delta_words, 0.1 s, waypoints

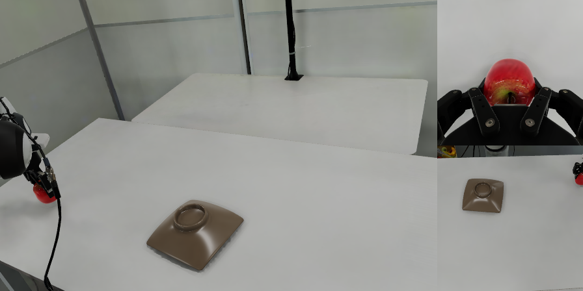R -713 683 972, 2 100 2, 80 -1 -60, 70. Camera 744, -9 52 85, 98 18 0

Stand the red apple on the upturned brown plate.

R right 3 up 13 near 12 tipnear 1 tipleft 1 close 40
